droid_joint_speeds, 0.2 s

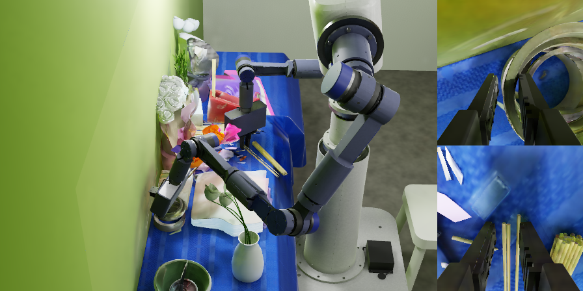R joints -97 100 74 -110 -13 94 63, 268 -171 13, 0 2 -100, -79 -62 -1, 15. L joints 49 78 -37 -84 -20 77 -32, 501 245 71, 32 -11 -94, -31 -95 0, 14. Camera 221 1793 1552, 5 -78 -62, -100 -7 0

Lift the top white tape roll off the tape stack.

[0.00, 0.01, 0.00, -0.01, 0.00, -0.01, 0.00, 0.87, 0.00, 0.00, 0.00, 0.00, 0.00, 0.00, 0.00, 1.00]
